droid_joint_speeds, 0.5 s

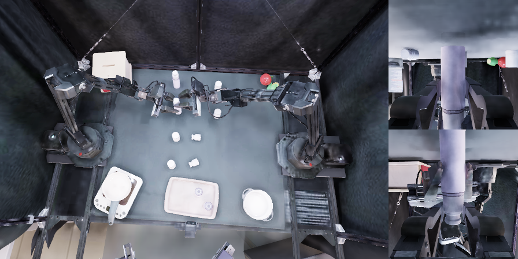R joints -32 29 18 -53 -46 36, 187 89 123, -8 97 -24, -100 -8 1, 23. L joints 50 19 44 72 -58 -27, 187 83 68, -16 -92 -36, 98 -17 1, 31. Camera -235 -12 1015, 32 1 -95, 5 -100 0

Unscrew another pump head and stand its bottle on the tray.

[-0.11, 0.15, -0.39, -0.82, -0.47, 0.49, 1.00, 0.03, 0.13, -0.36, 0.73, -0.36, -0.27, 1.00]
